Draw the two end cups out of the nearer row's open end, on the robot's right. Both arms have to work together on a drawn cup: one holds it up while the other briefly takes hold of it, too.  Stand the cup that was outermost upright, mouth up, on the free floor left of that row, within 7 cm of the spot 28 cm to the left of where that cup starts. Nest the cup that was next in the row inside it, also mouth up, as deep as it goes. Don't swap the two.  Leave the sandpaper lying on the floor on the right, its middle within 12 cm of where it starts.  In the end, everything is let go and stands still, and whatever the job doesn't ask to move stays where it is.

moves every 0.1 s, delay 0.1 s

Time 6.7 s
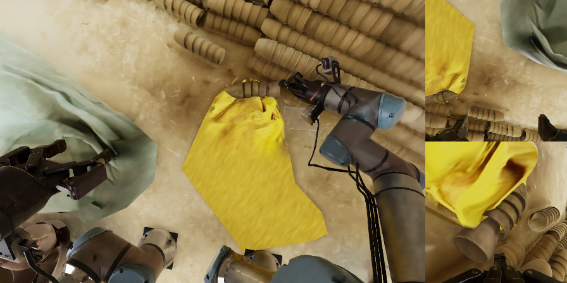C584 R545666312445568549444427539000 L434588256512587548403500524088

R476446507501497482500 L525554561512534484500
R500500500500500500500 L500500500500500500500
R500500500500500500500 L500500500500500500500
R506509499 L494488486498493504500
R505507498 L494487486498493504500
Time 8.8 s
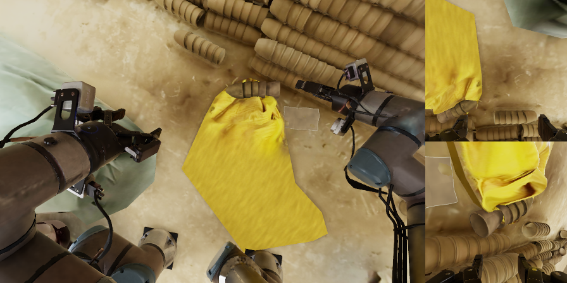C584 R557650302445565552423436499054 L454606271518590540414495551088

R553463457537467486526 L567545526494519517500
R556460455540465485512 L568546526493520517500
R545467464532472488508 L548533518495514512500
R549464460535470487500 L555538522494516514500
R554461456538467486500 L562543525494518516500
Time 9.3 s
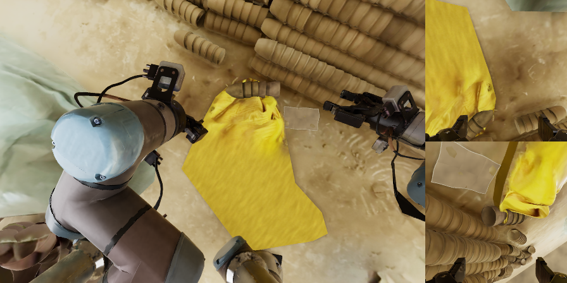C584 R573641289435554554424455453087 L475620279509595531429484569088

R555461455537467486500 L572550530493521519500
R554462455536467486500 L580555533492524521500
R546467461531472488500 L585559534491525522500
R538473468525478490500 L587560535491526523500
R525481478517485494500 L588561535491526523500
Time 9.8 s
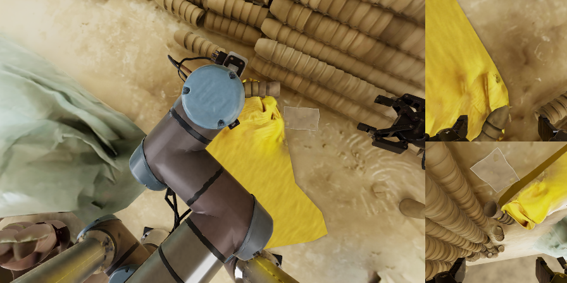C584 R588631277425545549440487421087 L496634288496597523449478583088

R515488487510491496500 L588562536491526523500
R508493493505495498500 L588562536491526522500
R504497496502498499500 L588562536491525522500
R502498498 L582558533492523520500
L576554531493521519500
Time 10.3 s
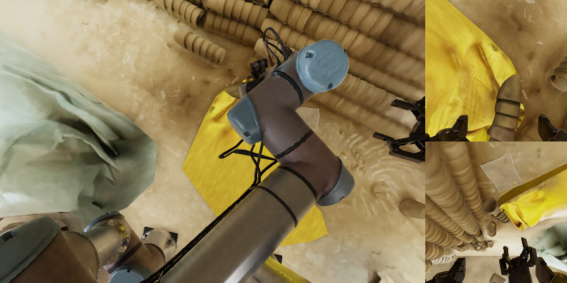C584 R593628273422543546448499414087 L522652299478596517478478595088

L561544524495517515500
L548535519496513512500
L531524512497509508500
L519515507498505505500
L510509503499503502500
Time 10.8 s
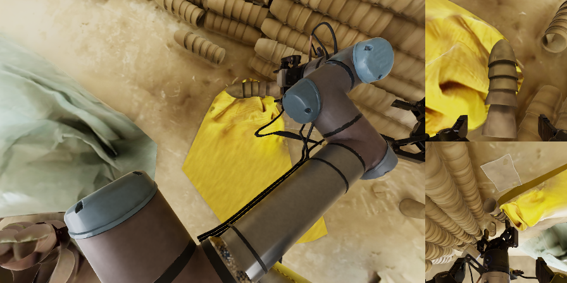C584 R593627273422543546448499414087 L540664306467593517497481598088

L505506501
L503504500
L502503500
L501502500
L501502500
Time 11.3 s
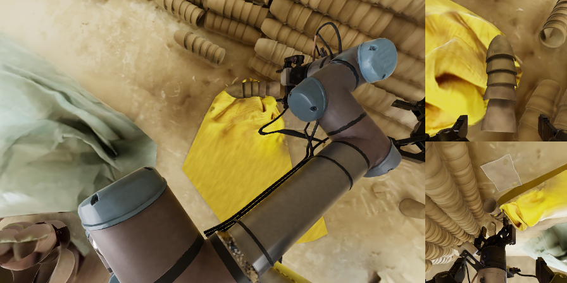C584 R593627273423543546448499414087 L541665307467593517499482598088

L501502499
L501502499
L501502499
L500502499
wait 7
L498504501500500500479
L496507501500501500479
L492516502500502500479
L487524503500503499490
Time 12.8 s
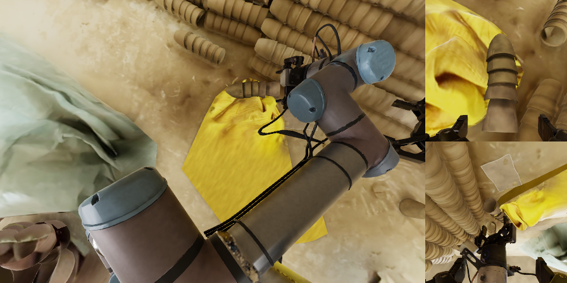C584 R593627273423543546448499414087 L541667307467593517500482598085

L487528504500503499485
L488530505
L491526505
L494523505
L496518504
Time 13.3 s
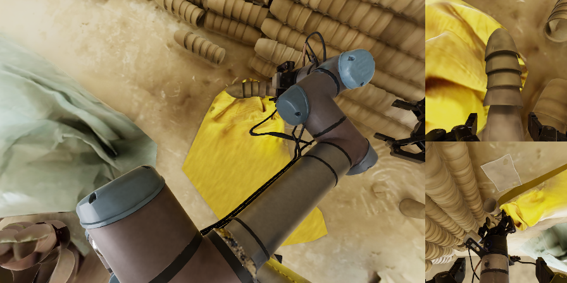C584 R593627273423543546448499414087 L538674308468593518502482598066

L498513503
L498508502
L499504501
L499502501
hold
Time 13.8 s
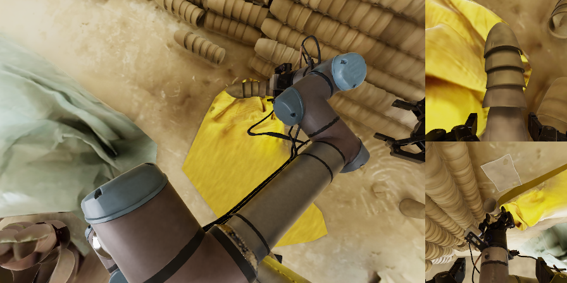C584 R593627273423543546448499414087 L538678308468593518503482598066

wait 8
L500501501
L500503501501501500500
L499507502
L499510503
L499512501
L499512501
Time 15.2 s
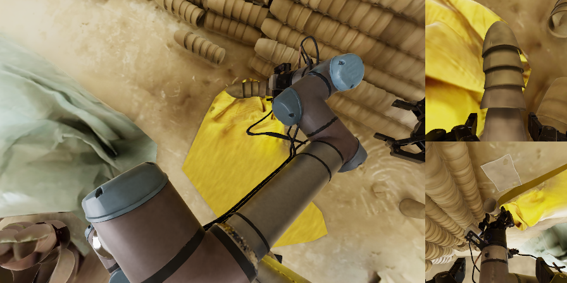C584 R593627273423543546448499414087 L538679309468593519503481598066

L499510500
L499509500
L499506499500501500469
L499504499500501500469
L499503499500501500469
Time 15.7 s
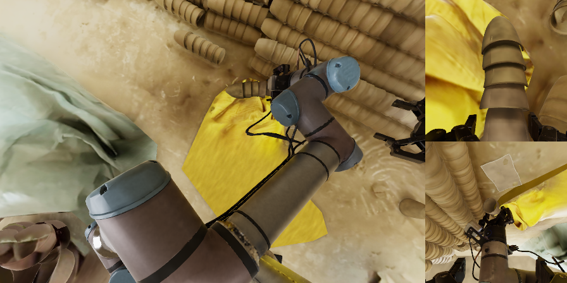C584 R593627273423543546448499414087 L537682309468593519503481598066

hold
L500501499499500500476
L500500499499500500483
L500500499499500500483
L500500499499500500483
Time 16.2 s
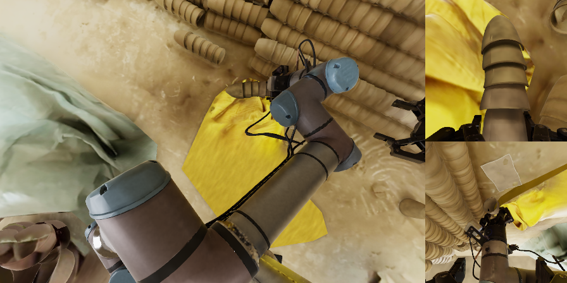C584 R593627273423543546448499414087 L537683309468593519504481598053

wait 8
L500499500501501499490
L500498500501502498490
L501496499501503494490
L503493498500504491490
L505490497500505485490
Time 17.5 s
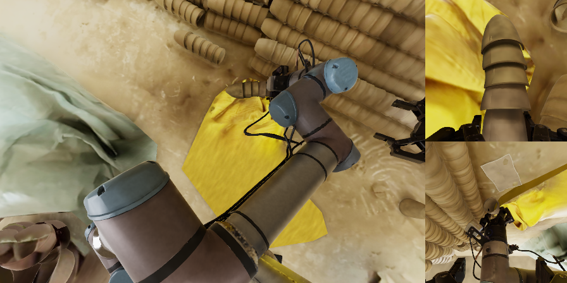C584 R593627273423543546448499414087 L537683309470593519505481598053

L508487496499505479490
R494501503500499500500 L511482496499504474490
R488501507 L514478495499503470490
R472501516500496500500 L515470496498501466490
R458502524501495501500 L515462496497499463490
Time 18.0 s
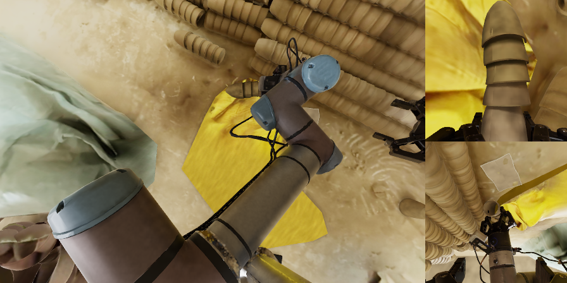C584 R592627273422543546449499414087 L540679308492598519505482598053

R439502534501493501500 L508451497496498459490
R425502541501491501500 L502442498495497455490
R414503547501490501500 L489441500493500452490
R408503550501489501500 L478441501492503450490
R405503551501489501500 L466447503491509449490
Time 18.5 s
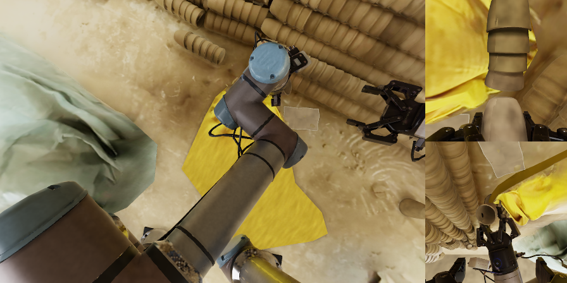C584 R574629284419542540456499410087 L542667307533593514496487599053

R403503552501489501500 L456451503490513449490
R410504548501490501500 L451456504491516450490
R416504545501491501500 L448459504491517451490
R433503536501493501500 L455468503493515459490
R448501528501494501500 L462474503494512466490
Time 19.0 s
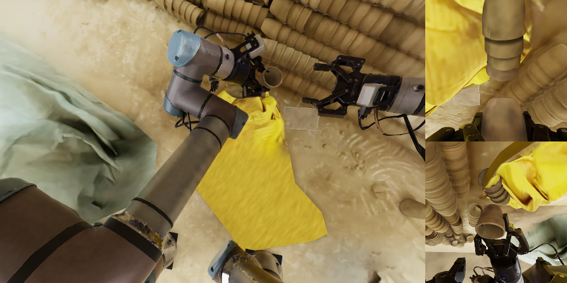C584 R547630298414541531466500406087 L530653308576565497505498600053

R466501519501496501500 L474481503497508477490
R480500511 L483488502498505486490
R489500506 L491493501499503492490
R495499503 L495496501500502496490
R498499502 L498498501
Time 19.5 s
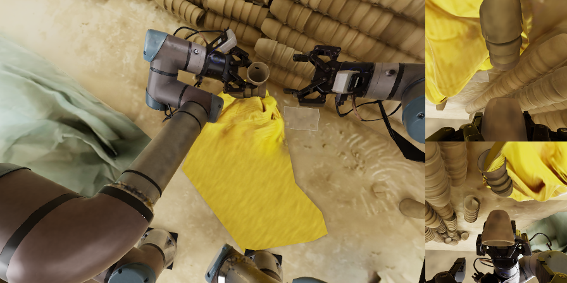C584 R537630304413540528470500405087 L522648309589545488513500599053

R499499502
hold
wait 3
R495502502
R490506503
R477513507
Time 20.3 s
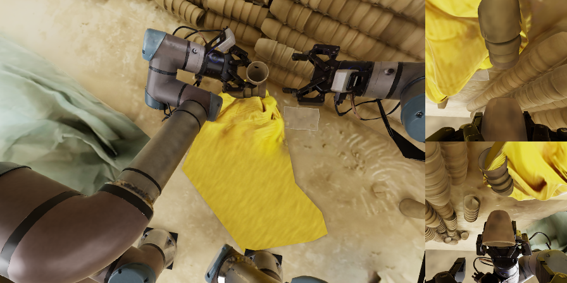C584 R536630304413540528470500405087 L522648309589544487514500599053

R466520509
R458523512499500500495
R454525513499500500495
R459522511499500500495
R465518510
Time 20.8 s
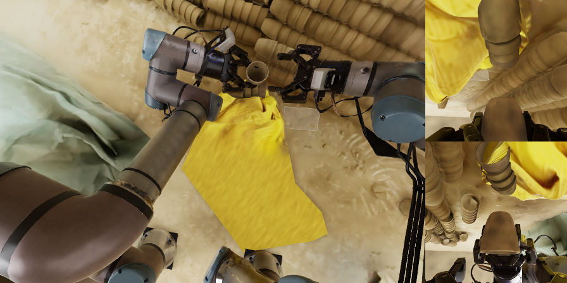C584 R526635307413540528470500405086 L522648309589544487514500599053

R474513507
R482509504
R489506502500500500462
R494504501500500500462
R497503500500500500462
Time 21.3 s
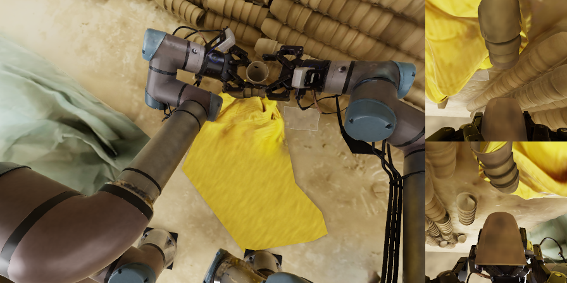C584 R519639310413541528470500405082 L522648309589544487514500599053

R498502500
R499501499500500500473
R499501499500500500480
R499501499500500500480
R499501499500500500480
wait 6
